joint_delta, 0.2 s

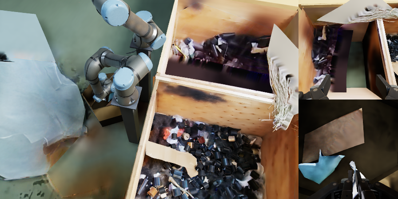R joints -297 -212 -59 0 99 -165, -365 55 220, -5 -18 -98, -67 -73 17, 10. L joints -45 -55 -110 -85 72 41, 378 293 1347, 48 0 -88, -1 -100 0, 87. Camera 286 -849 2229, -10 43 -90, 98 22 0

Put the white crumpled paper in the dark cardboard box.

R500496508497500501540 L500500500500500500501
